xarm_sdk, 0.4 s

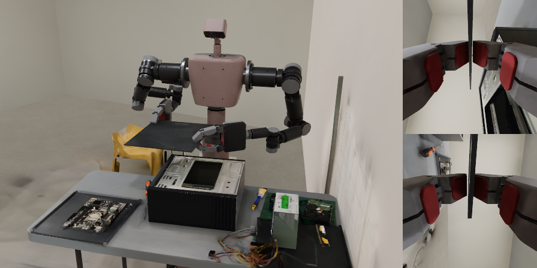R 176 -310 228, 100 0 -3, 3 0 100, 8. L 363 -37 227, 47 -88 -3, -1 3 -100, 8. Camera 2072 432 912, -91 -23 -34, -24 97 0
right.set_servo_cartesian([176.2, -310.2, 227.7, 91.5, 0.1, 90.0])
right.set_gripper_position(62)
left.set_servo_cartesian([362.8, -37.2, 227.1, -91.9, 0.1, -151.8])
left.set_gripper_position(62)

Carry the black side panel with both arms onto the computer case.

right.set_servo_cartesian([188.6, -291.3, 227.7, 91.5, 0.2, 91.1])
right.set_gripper_position(57)
left.set_servo_cartesian([370.8, -14.7, 225.4, -92.0, -0.1, -150.0])
left.set_gripper_position(60)
